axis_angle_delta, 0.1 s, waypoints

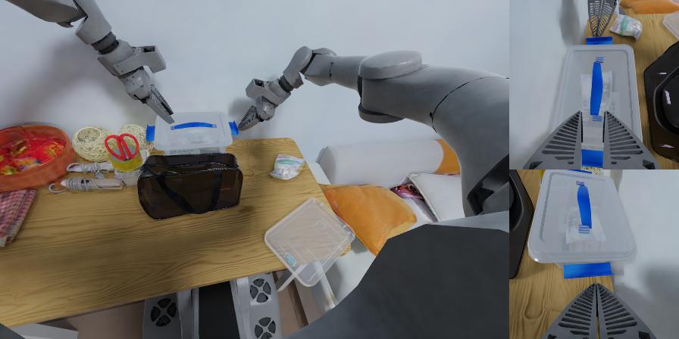R 553 -153 130, 19 50 -84, 98 -5 19, 0. L 530 107 205, 12 -42 -90, -99 -10 -9, 37. Base. Head -15 49. Camera -115 9 633, 64 -24 -73, -21 -97 14

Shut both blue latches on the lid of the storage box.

right position: 0.0 0.3 -0.3; rotation: 0.17 0.94 -0.31 0.7
left position: 0.0 3.0 -0.7; rotation: -0.53 -0.72 0.45 1.6; gripper: 0.0
base: 0.0 0.0 0.0
head: 0.0 -0.3
